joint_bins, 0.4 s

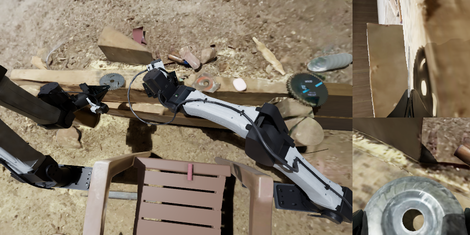R joints 60 159 136 -13 28 17, 424 127 44, 77 36 -52, 45 -89 5, 92. L joints 8 121 24 74 48 103, 375 358 32, 72 -65 -25, -22 13 -97, 2. Camera 60 1 564, 34 6 -94, 8 -100 -4

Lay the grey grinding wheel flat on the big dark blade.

128 129 129 127 128 128 196 128 128 128 128 128 128 0
